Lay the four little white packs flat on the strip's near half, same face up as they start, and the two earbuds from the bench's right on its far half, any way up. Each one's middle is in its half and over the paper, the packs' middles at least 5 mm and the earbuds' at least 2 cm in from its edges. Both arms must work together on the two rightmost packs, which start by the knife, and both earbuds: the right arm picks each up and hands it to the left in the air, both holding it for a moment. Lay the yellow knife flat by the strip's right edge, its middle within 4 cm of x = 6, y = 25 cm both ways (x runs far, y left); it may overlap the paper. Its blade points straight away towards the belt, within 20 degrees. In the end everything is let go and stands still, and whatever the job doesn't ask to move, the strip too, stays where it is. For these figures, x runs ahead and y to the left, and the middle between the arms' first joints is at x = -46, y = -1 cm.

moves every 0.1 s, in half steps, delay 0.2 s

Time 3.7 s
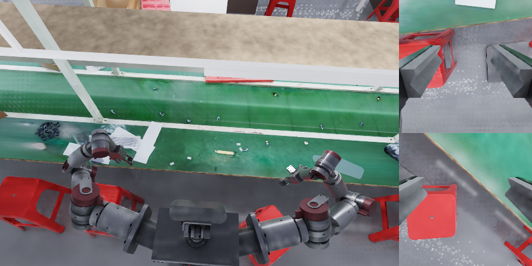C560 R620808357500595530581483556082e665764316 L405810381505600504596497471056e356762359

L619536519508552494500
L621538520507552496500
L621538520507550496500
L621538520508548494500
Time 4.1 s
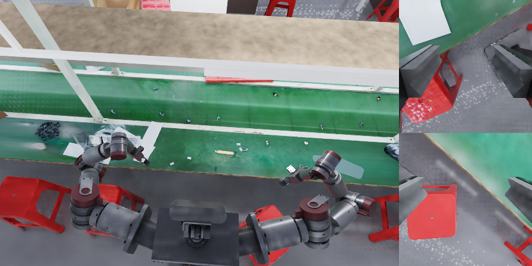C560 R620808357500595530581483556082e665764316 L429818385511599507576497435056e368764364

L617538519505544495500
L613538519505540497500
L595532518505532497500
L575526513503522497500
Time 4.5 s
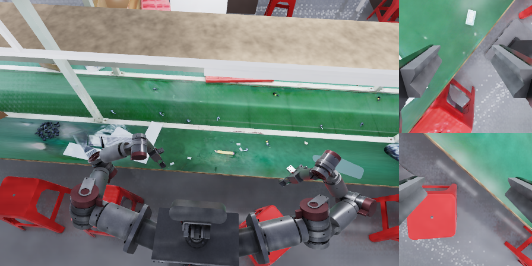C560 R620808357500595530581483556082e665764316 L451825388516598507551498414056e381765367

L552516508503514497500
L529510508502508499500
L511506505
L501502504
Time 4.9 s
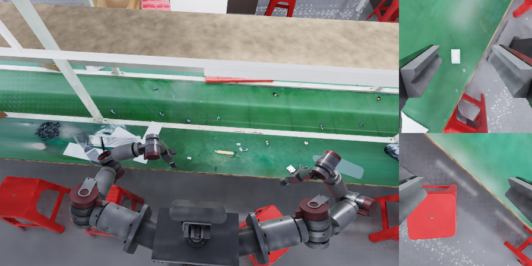C560 R620808357500595530581483556082e665764316 L466830390519598507535500406056e391765368

L498502506
L499502504
L497502503
L497502503
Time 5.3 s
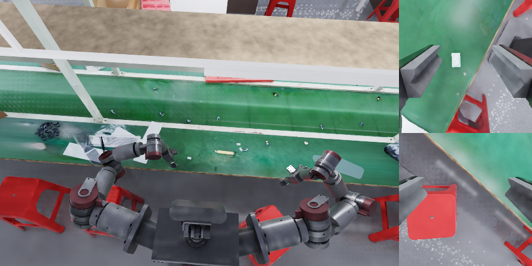C560 R620808357500595530581483556082e665764316 L467830390519598507534500406056e392765368

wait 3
L495512505500498500480
L491522510500498500480
L484538512498498499487
L479546515
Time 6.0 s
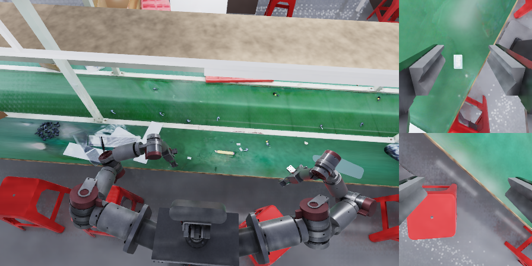C560 R620808357500595530581483556082e665764316 L466832392520598508536500407037e391766367

L483540510
L491530504
L498522499
L498518499
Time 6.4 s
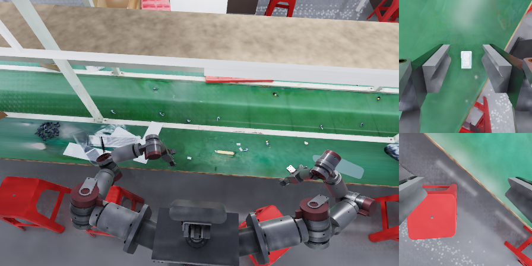C560 R620808357500595530581483556082e665764316 L464839394520598507536500407036e388768366

L498510499
hold
hold
hold
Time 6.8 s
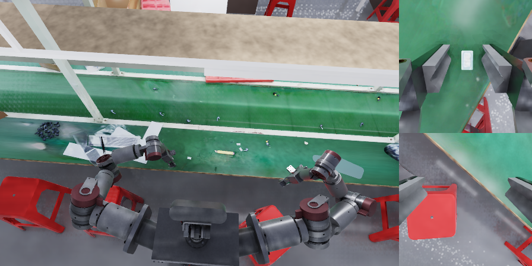C560 R620808357500595530581483556082e665764316 L463842394520598507536499407036e388769365

L501502498
L501504498
L501506498
L501506498
L499506498
L499506498
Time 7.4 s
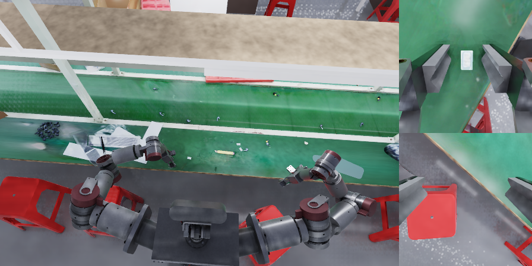C560 R620808357500595530581483556082e665764316 L463843394520598507536499407036e388770365

hold
hold
hold
hold
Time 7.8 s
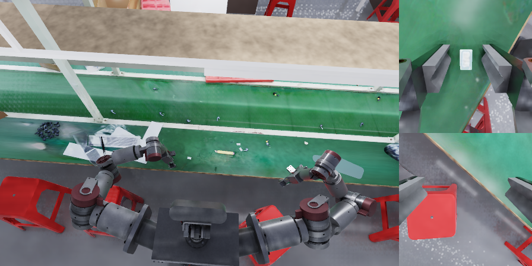C560 R620808357500595530581483556082e665764316 L463843393520598507536499407036e388770364

L500498500
L500496500
hold
hold
L500500500500500500472
L500500500500500500472
L500500500500500500483
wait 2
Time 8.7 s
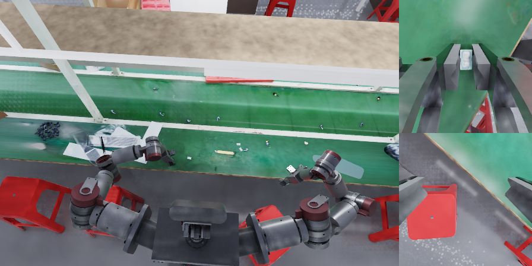C560 R620808357500595530581483556082e665764316 L463843394520598508537500407013e387770364

hold
L500500500500500500505
hold
hold
hold
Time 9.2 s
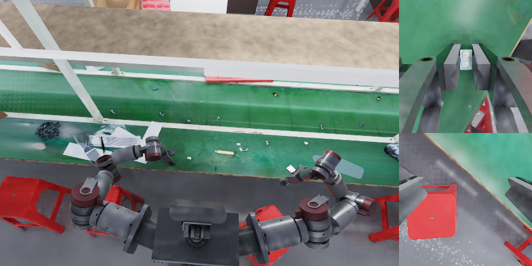C560 R620808357500595530581483556082e665764316 L463843394520598508537500407013e385771364

L500500500504500493500
L500500500506500485500
L494504498508500479500
L494504498509498476500
L493506496510498474500
L490506499509500476500
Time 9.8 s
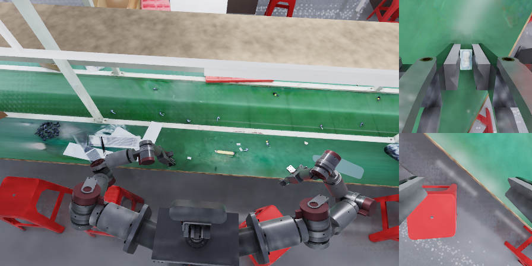C560 R620808357500595530581483556082e665764316 L463843394531594513536501407013e378774360

L490506497507500481500
L490506497507498483500
L492494498503498490500
L490484497
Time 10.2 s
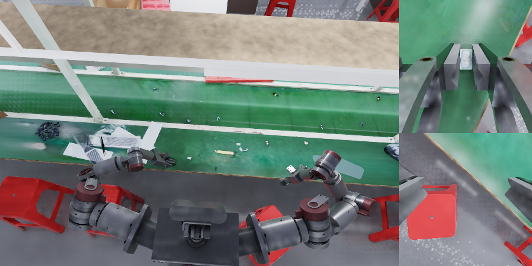C560 R620808357500595530581483556082e665764316 L463842394549585520536501407013e364778350

L476472504499500504500
L457468511
L428478519498500506500
L405490521498500508500
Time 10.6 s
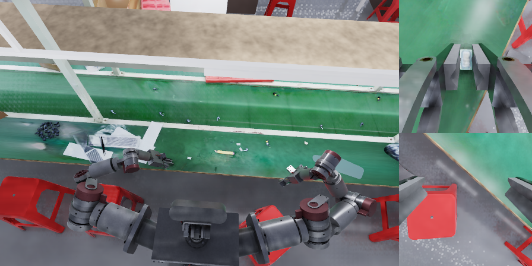C560 R620808357500595530581483556082e665764316 L459840393549585518536499407013e360777349

L393494524497498510500
L388496522495498509500
L394498522496498507500
L403498520498496508500
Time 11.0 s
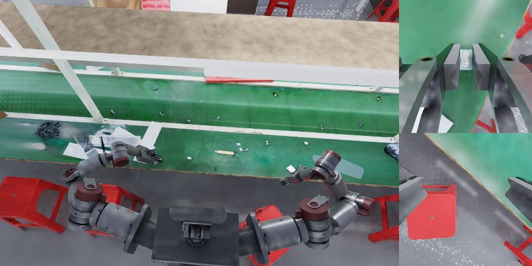C560 R620808357500595530581483556082e665764316 L438836398544588516535500406013e349769347

L425502516498498508500
L440506512498498506500
L458510509
L467516507499500502500
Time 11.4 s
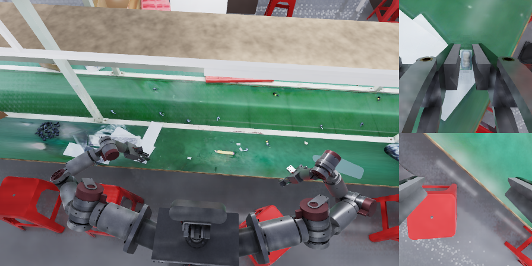C560 R620808357500595530581483556082e665764316 L422837401539591515536500407013e342764344

L482518503
L493518502
L498510501
hold
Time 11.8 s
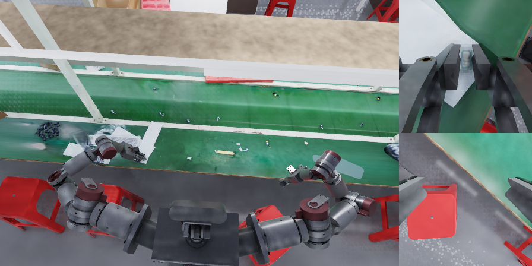C560 R620808357500595530581483556082e665764316 L417840402538591515536500407013e340763342

hold
hold
L500500500499500502514
L500500500500500500512
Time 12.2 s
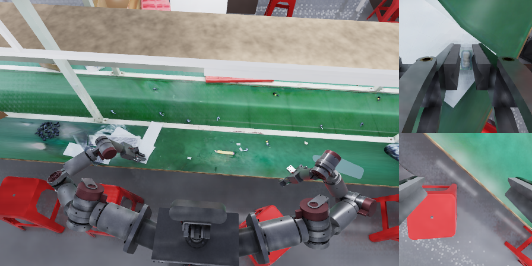C560 R620808357500595530581483556082e665764316 L417841402538591515536500407013e340763342

L502500501500500500508
hold
hold
hold
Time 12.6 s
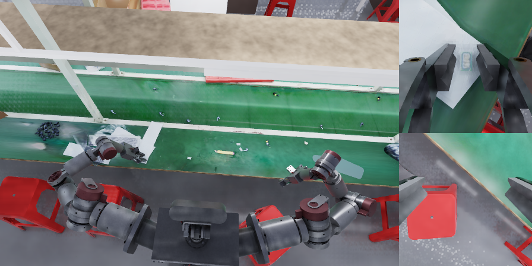C560 R620808357500595530581483556082e665764315 L417841401538591514536500407024e340763342

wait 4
R493504510501502502500 L500480500
R485508523505504505500 L500462500
R467516549511508513500e506502487 L516442502500494500500
R452524567514510518500e502510484 L532430505499486502500
R446530580515512519500 L558454508499480504518
R437534590518514524500 L581484508497474503518
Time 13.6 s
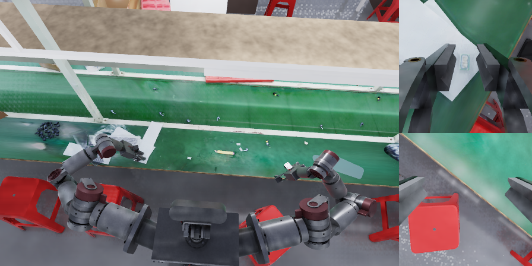C560 R614810368493592538585486550082e665767314 L420831401536592515542498409024e344763346

R436534588518516524500 L594498506496472505511
R437534584516514523500 L598502505495470505500
R445530570514510518500 L610504506495466505500
R457522556510508515500 L617506504495464505500
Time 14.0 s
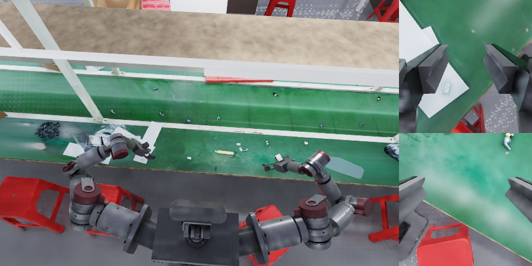C560 R601816387483584551592495539082e662773311 L437830403528594519563497422041e360765357

R471514537507506510500 L629506505496460507500
R481510522505504505500 L638508504493456509500
R492506508 L637510501494462507500
L630512502495466505500
